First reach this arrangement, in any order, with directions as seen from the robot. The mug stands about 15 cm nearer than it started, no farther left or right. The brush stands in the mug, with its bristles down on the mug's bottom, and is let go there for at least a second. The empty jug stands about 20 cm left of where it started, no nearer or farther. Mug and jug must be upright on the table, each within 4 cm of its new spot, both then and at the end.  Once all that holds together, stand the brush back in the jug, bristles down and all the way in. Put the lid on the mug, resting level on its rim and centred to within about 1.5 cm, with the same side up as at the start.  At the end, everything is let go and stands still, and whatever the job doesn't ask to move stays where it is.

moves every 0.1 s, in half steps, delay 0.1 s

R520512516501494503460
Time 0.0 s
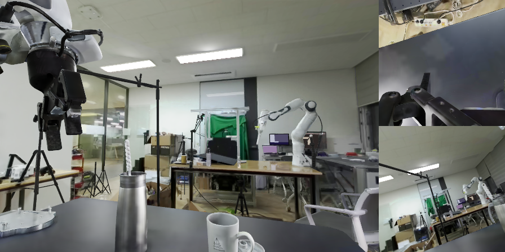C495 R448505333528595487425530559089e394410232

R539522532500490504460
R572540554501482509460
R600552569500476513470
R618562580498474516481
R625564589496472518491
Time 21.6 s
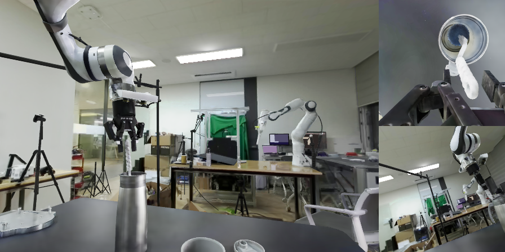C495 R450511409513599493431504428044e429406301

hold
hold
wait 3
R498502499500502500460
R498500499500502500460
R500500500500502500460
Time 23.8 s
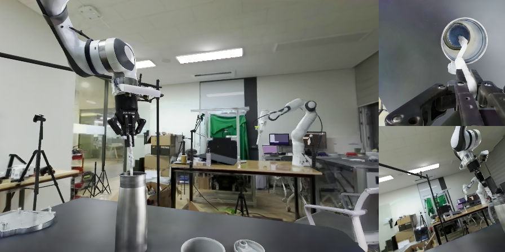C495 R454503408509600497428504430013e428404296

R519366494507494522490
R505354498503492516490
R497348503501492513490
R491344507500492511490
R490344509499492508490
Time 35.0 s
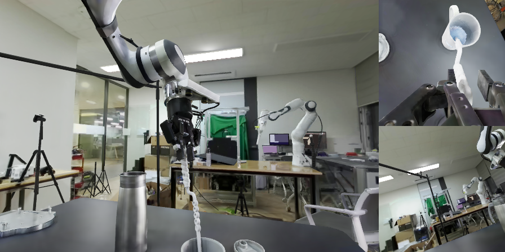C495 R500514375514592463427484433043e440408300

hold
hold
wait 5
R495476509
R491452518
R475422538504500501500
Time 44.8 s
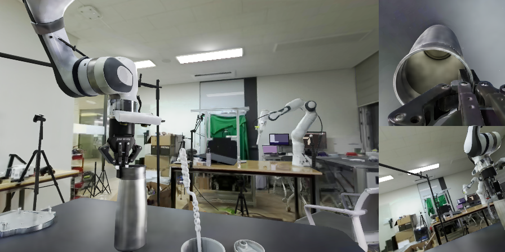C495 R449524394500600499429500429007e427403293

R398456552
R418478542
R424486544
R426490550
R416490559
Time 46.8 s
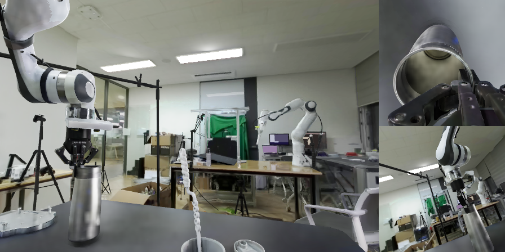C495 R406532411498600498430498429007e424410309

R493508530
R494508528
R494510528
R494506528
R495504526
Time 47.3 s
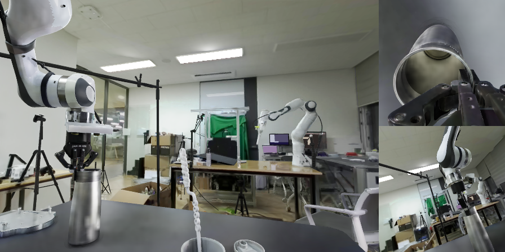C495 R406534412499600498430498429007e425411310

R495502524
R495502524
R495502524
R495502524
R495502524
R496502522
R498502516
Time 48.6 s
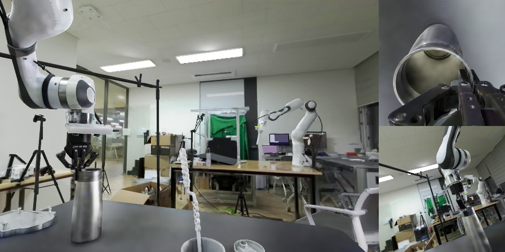C495 R405535415499600500430500429008e425412312

R501500503501500498538
R500500500498500499535
R500504496498500499525
R500506494497500501515
R501506492497500501505
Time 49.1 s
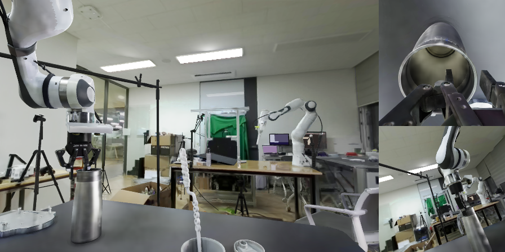C495 R406534416500600501430501429045e425412312

R501506492
R499506491
R499506491
R499506491
R499506491
R499506491
R499506491
R499476491
R499446491
R506402489496500499500
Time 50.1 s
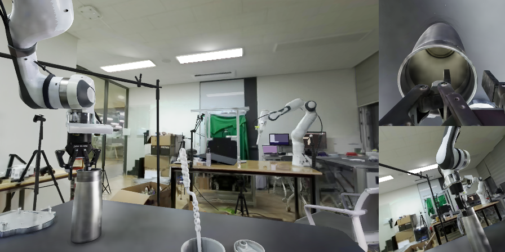C495 R406534416500600501430501429044e424411311

R512364485
R546366472492498499500
R581382460487498500500
R616420447483498500500
R634450443478498501500
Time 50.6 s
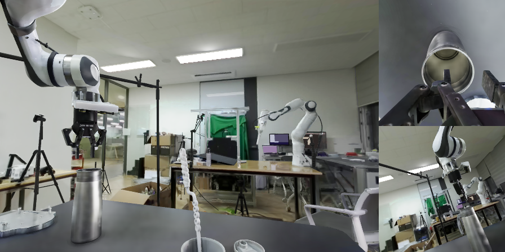C495 R416513414504600497428501430044e424408304

R639468442478498502500
R636474444478496502500
R632472444478496502500
R631468446478496501500
R632466449479496499500
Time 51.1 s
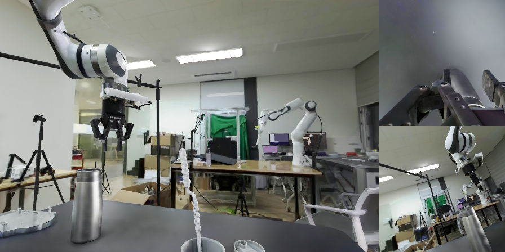C495 R446509403505598483427492432044e429407301

R638468451480496497500
R640470451478494496500
R641472454477494498500
R642476456477496498500
R640476460479496499500
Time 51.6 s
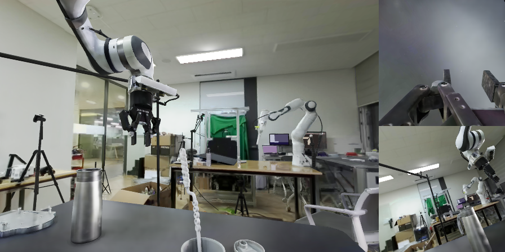C495 R470504394509596472426487434044e434408302

R640478462479496499500
R635476463478496501500
R611480471480496501500
R591482478485496501500
R553488490489494502500
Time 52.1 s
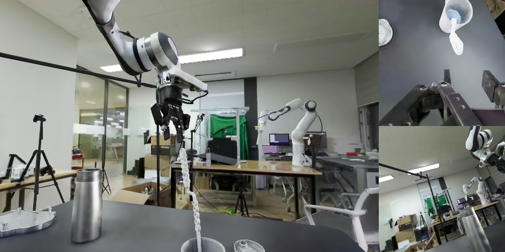C495 R494501387511592462425482436044e440411305

R527490497492494504500
R508492501494494504500
R502490501497494503500
R500492500497494503500
R501492498497494503500
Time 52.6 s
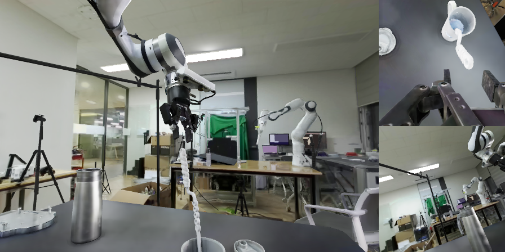C495 R498501386511591460425481437044e443413307

R501492498497494503500
R501492498497494503500
R501492498497494503500
R501492498497494503500
R500494500
R500496500
hold
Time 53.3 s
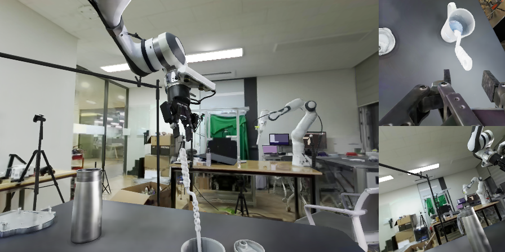C495 R498500386511591459427480435044e443413307

hold
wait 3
R497512486503502497500
R493524472507506492500
R495542462508506490500
R495554456510506491500
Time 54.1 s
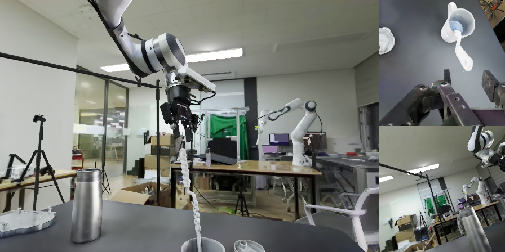C495 R498502385511591460427480435044e443413307

R494542459507506492500
R495538462507506492500
R495534466507506494500
R496532471507504494500
R498530471507504494500
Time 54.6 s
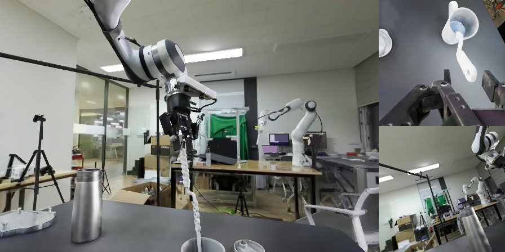C495 R498510381512591461426481435044e442411305

R496520477505504493500
R498516478505506493500
R497514480507506494500
R497516480507506494500
R499518478507506494500
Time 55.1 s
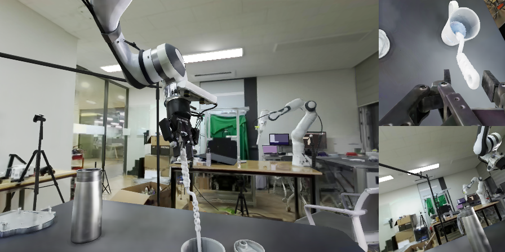C495 R499514380512591461426482435044e443411304

R499518478507506494500
R499512480507506494500
R498506482505506493500
R497502484505506493500
R497500486505506493500
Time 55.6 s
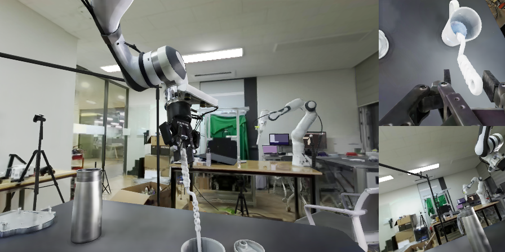C495 R499516379512591461426482435044e443411304

R494500487506506496500
R494500487506506496500
R494500487506506496500
R494502487506506496500
R494502487506506496500
R495502485504504495500
R494502487503504497500
R496502488503504497500
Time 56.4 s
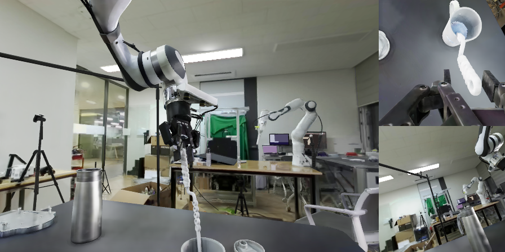C495 R499515378513591461426483435044e442410303

R496504488503504497500
R496504488503504497500
R496504488503504497500
R497504490503504497500
R497502490503504497500
R497502490
R496502492
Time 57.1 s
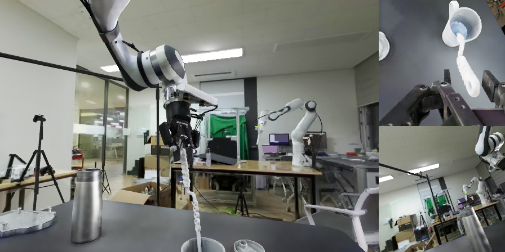C495 R499516378513591462425484435044e442410303

R496502492
R496502492
R498502495
R498502495
R498502495
R498502495
R498502495
R498502495
R498502495
R498500495
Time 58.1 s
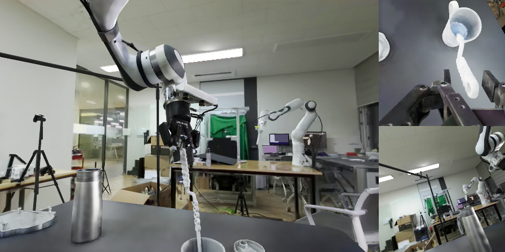C495 R499516377513592462425485436044e442410302

R497500497
hold
hold
R497500503
R497500503
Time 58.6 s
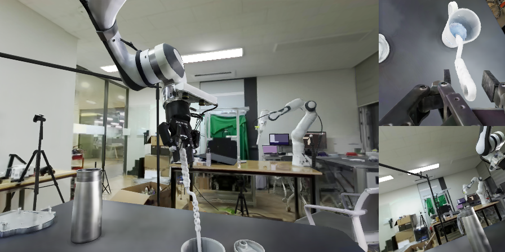C495 R498516377514592463425485436044e441409301

R497500503
hold
hold
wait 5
R499500502500500500460
R499500502500500500460
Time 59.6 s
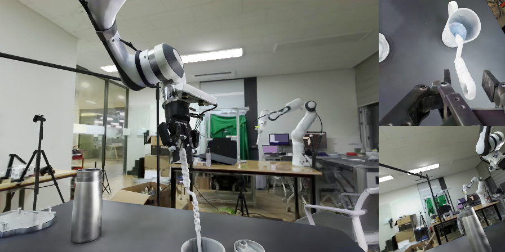C495 R498516377514592462425485436040e441409301

R499500502500500500460
R500500500500500500470
R500500500500500500481
R500500500500500500487
R500500500500500500487
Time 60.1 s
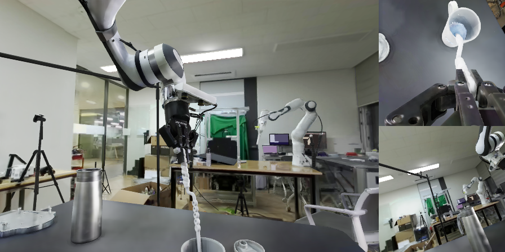C495 R498516377514592463425485436013e440409300

R500500500500500500487
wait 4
R509484480509500503490
R517470459519500507490
R526450431529500513490
R530434407539498516490
R531424392542496518490
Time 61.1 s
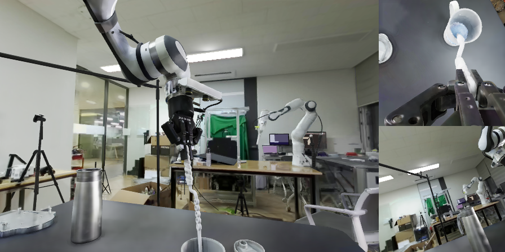C495 R502511372509596473423489437013e437405293

R528424384545494517490
R521416392541494515490
R514410405538492512490
R504390437527492508490
R497372467516492504490
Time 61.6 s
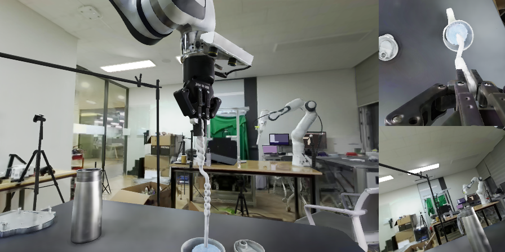C495 R509493353501600498423499436013e426399274

R490358488508492503490
R487348500503492503490
R484346513500492504490
R478348524499492504490
R456362545498492506490
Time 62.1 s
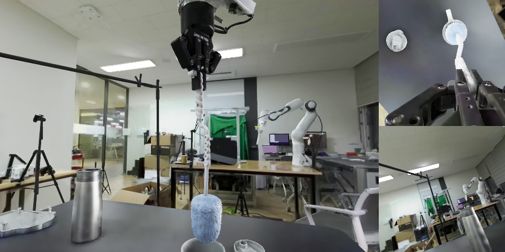C495 R506466352502600501424502435013e419398268

R437376562498494506490
R425404570498496506490
R424428572
R428448569
R452468550496500505490
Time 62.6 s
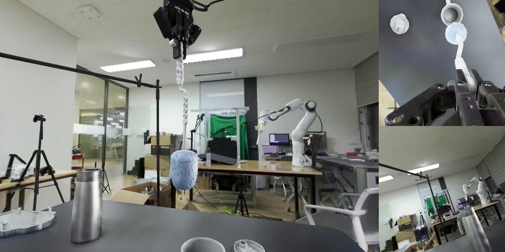C495 R494450362502600502425502433013e418398268

R453472551496500505490
R450470554496500505490
R440466563496500505490
R453472551496498505490
R448472553496498505490
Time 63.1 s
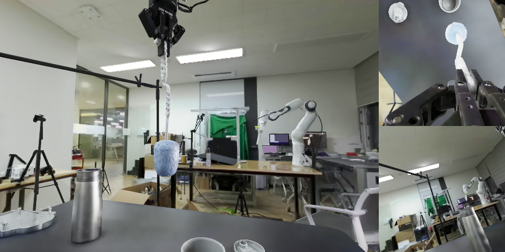C495 R483445370502600502426502433013e418398270

R445474556496500505490
R436472564498500506490
R448478553
R446480555496500505490
R443480556496500505490
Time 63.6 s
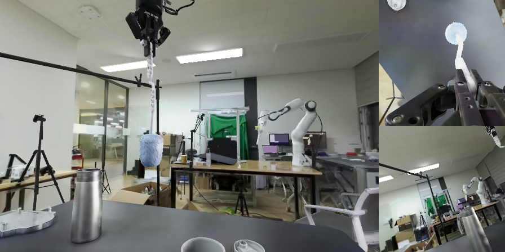C495 R473442378502600502426503433013e419399273

R433480565496500505490
R448482553496500505490
R446486555496500505490
R444488558496500505490
R435488566496500505490
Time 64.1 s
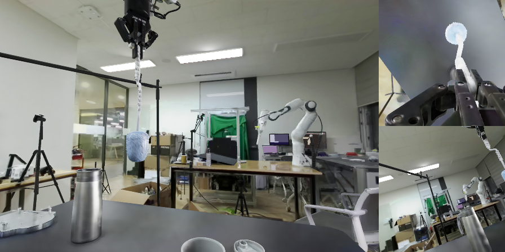C495 R462440386501600502425502434013e420399277

R451490552
R448492553
R448494555
R438496564
R453496551
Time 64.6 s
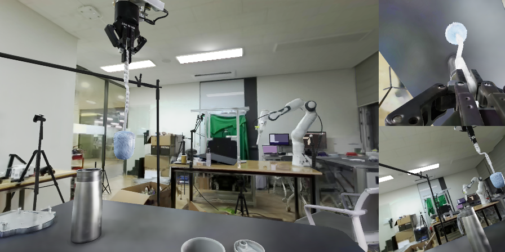C495 R450440396500600503425501434013e421400282

R453498553
R454498555
R445498563
R460498551
R456498554
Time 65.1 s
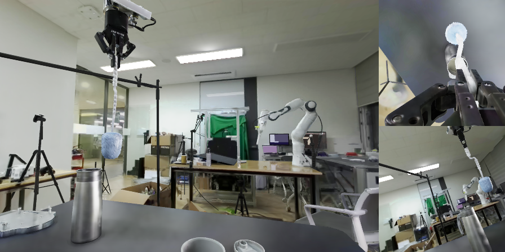C495 R438440404499600502425501434013e423402289

R453498557
R444498565
R460498551
R458502555
R457504559
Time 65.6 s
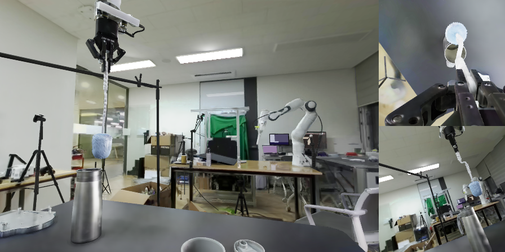C495 R426441413499600502425501433013e424405299

R457504559
R455508558
R462508552
R470508546
R477506540
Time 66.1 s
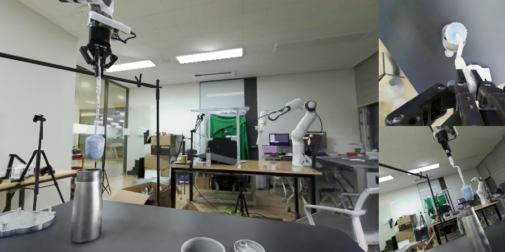C495 R417443421499600502426501433013e424409307

R489504530
R495502526
R499502521
R497502520
R495504519
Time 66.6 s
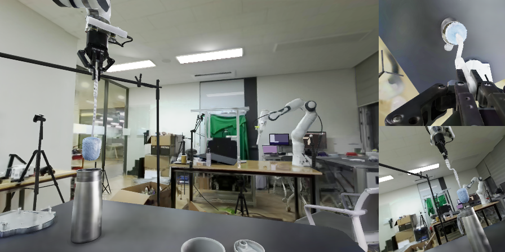C495 R413443425499600502426500433013e423412312

R495504519
R495506519
R500504517
R506504513
R509502510
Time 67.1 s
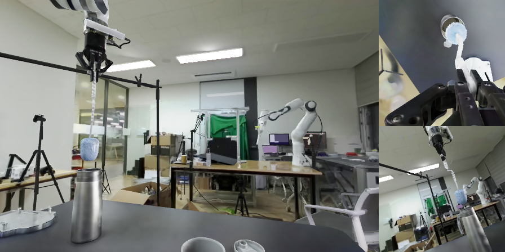C495 R410444427499600502426500433013e422414315

R512500507
R511500504
R511500504
R511502504
R511502504
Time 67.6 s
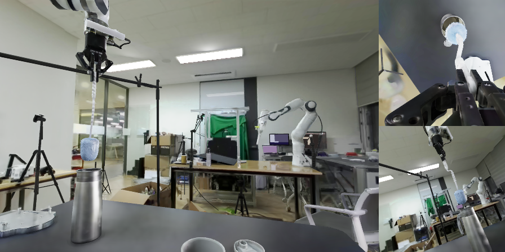C495 R410444427499600502426500433013e422415316

R511502504
R511502504
R511502504
R511502504
R509502505
R506500507
R503498503
hold
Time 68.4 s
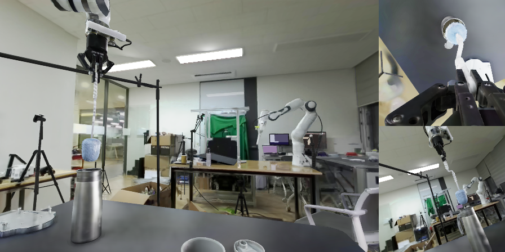C495 R411445428499600500425500434013e423416318

R501496498
R501496498
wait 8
R491518497501500496490
R479536492505500493490
R476562491505500491490
R480582486506500489490
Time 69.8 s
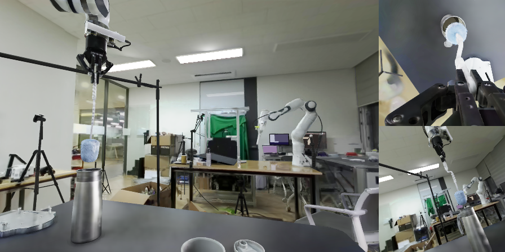C495 R408449429500600501426501433013e422415316

R492596480503500491490
R502604477503502492490
R511582476502502494490
R513582477
R512586474
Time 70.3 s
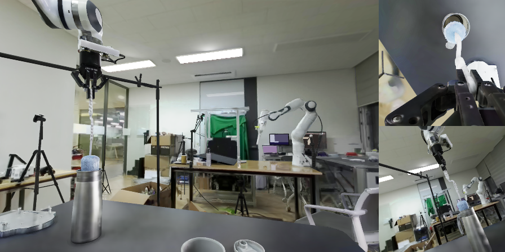C495 R407463429504600502426504433013e422412311

R512590474
R510598472
R510600472
R511602470
R510576472
